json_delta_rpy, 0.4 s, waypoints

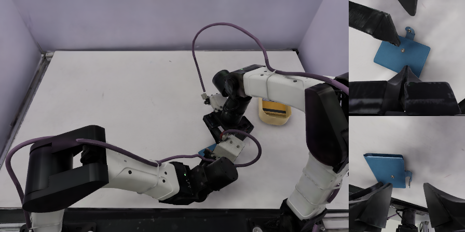R 248 -181 47, -5 10 -99, 45 -89 -12, 61. L 178 -135 33, 68 -50 -54, -62 -78 -5, 0. Camera -123 2 705, 59 -2 -80, -3 -100 0

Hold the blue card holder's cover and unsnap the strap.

{"right": {"position": {"x": 14.7, "y": 20.3, "z": 18.7}, "rotation": {"roll": 8.8, "pitch": -2.1, "yaw": -1.2}, "grip": 0.57}, "left": {"position": {"x": 7.4, "y": 0.6, "z": 32.8}, "rotation": {"roll": -3.9, "pitch": -0.9, "yaw": -3.8}}}
